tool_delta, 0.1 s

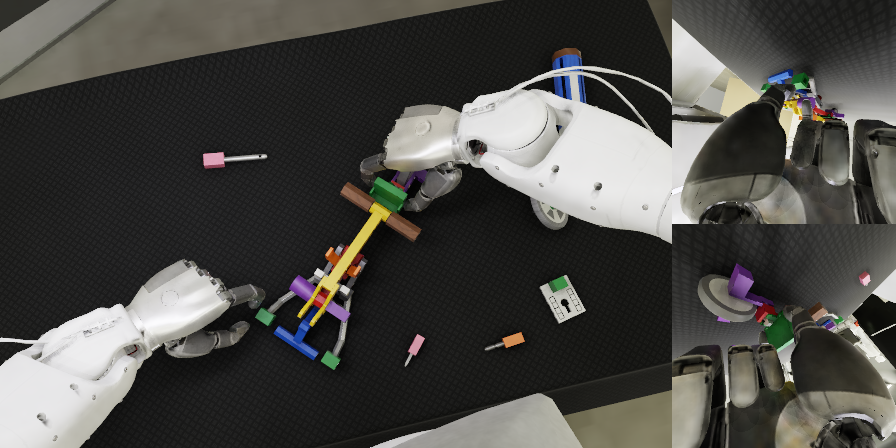R 85 882 283, -17 96 -21, 81 1 -59, 45, tips -47 -71 198, -46 -128 200, -20 -77 100, 0 -78 94, 18 -84 82. L -119 883 107, 53 85 4, 42 -30 86, 20, tips -42 82 192, -41 109 192, -22 77 101, -3 78 96, 16 84 85. Camera 940, 0 97 26, 100 0 0

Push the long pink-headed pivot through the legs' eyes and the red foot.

R501501502499500500455t500500500i500500500r500500500l500500500 L518514503503505496502r500500500
